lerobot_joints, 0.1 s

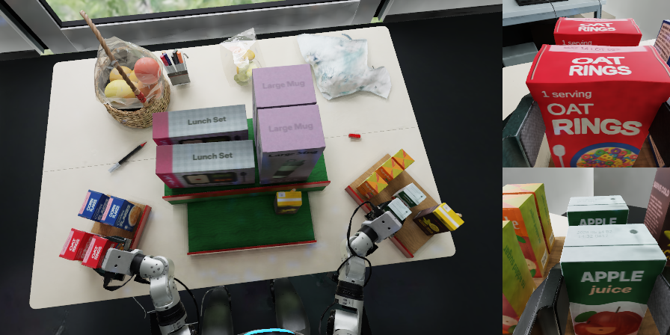R joints -14 -17 -18 5 21 9 -43, 298 -392 70, 53 -84 -15, -84 -54 1, 47. L joints -14 14 20 -17 -21 28 63, 252 392 106, 34 93 -16, 94 -34 1, 66. Camera 177 5 926, 31 -1 -95, -9 -100 -1
{"right_j1.pos": -14.4, "right_j2.pos": -17.2, "right_j3.pos": -17.6, "right_j4.pos": 5.4, "right_j5.pos": 21.1, "right_j6.pos": 9.0, "right_j7.pos": -43.0, "right_grip.pos": 58, "left_j1.pos": -14.0, "left_j2.pos": 13.9, "left_j3.pos": 20.4, "left_j4.pos": -16.8, "left_j5.pos": -21.3, "left_j6.pos": 28.2, "left_j7.pos": 63.0, "left_grip.pos": 80}

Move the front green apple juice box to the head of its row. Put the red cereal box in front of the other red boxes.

{"right_j1.pos": -15.3, "right_j2.pos": -16.4, "right_j3.pos": -16.6, "right_j4.pos": 7.7, "right_j5.pos": 19.8, "right_j6.pos": 6.8, "right_j7.pos": -42.9, "right_grip.pos": 90, "left_j1.pos": -12.9, "left_j2.pos": 13.7, "left_j3.pos": 19.5, "left_j4.pos": -14.4, "left_j5.pos": -19.7, "left_j6.pos": 24.9, "left_j7.pos": 62.1, "left_grip.pos": 100}
